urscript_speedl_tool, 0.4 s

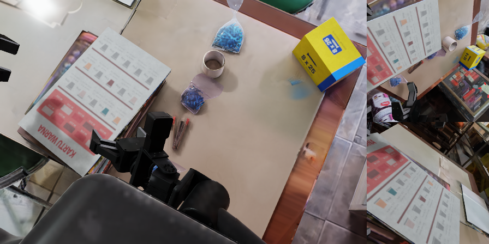R -159 789 169, -55 51 66, 78 60 18, 107. L -350 708 294, 84 52 -17, 21 -59 -78, 107. Camera 934, 0 97 23, 100 0 0

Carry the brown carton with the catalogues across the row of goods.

speedl(in_tool([-0.012, 0.013, 0.010, 0.00, 0.00, 0.00]), a=5) # right
rq_move(0) # right
speedl(in_tool([-0.066, -0.045, 0.050, 0.01, 0.02, -0.03]), a=5) # left
rq_move(0) # left
